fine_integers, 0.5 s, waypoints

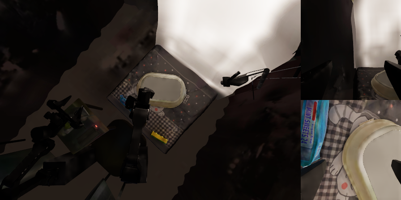R 421 -308 128, 37 5 -93, 81 -50 29, 86. L 403 -4 297, 74 -66 9, -66 -75 -4, 70. Camera 308 -357 1119, 12 0 -99, -3 -100 0
42114,-30772,12757,25513,14883,5251,8600,40346,-360,29748,17010,-6945,18944,6971

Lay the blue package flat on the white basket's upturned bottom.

40533,-22448,13652,28690,12572,691,8600,40350,-361,29743,17030,-6952,18933,6979
